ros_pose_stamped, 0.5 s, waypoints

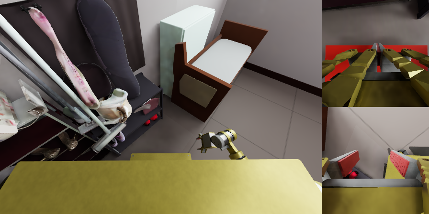R 298 -298 -288, 13 16 -98, -99 3 -13, 70. L -6 501 -517, 33 27 -91, 63 -78 0, 0. Base. Camera 63 -2 597, 55 0 -83, -1 -100 0
right_pose: {position: {x: 0.2979, y: -0.2981, z: -0.2880}, orientation: {x: -0.697, y: 0.709, z: 0.012, w: 0.106}}
right_gripper: {position: 0.0702}
left_pose: {position: {x: -0.0059, y: 0.5009, z: -0.5173}, orientation: {x: -0.921, y: -0.325, z: -0.202, w: 0.073}}
left_gripper: {position: 0.0000}
base: {forward: 0.0000, left: 0.0000, turn_left: 0.000}

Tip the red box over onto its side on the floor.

right_pose: {position: {x: 0.2980, y: -0.2980, z: -0.2879}, orientation: {x: -0.697, y: 0.709, z: 0.012, w: 0.106}}
right_gripper: {position: 0.0717}
left_pose: {position: {x: -0.0049, y: 0.5030, z: -0.5215}, orientation: {x: -0.921, y: -0.325, z: -0.203, w: 0.074}}
